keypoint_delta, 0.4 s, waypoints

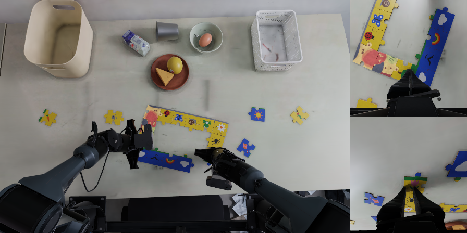R 150 818 35, 4 98 18, -98 0 22, 17. L -113 820 72, 35 94 5, 11 1 -99, 0. Camera 834, 0 98 21, 100 0 0

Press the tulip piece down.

R501479498496499500504499498 L499503499497502496497502496
